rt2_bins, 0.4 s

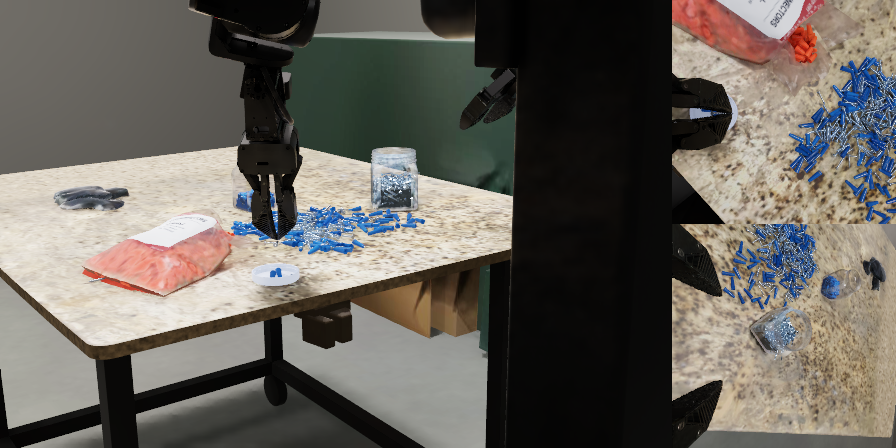R 263 -245 152, 60 23 -76, 35 -94 0, 95. L 160 228 62, 26 -20 -94, -62 -79 0, 1. Camera -880 826 382, 80 -54 -25, -56 -83 -2

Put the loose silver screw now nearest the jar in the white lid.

0 128 128 128 128 128 128 0 126 140 103 129 129 131 255
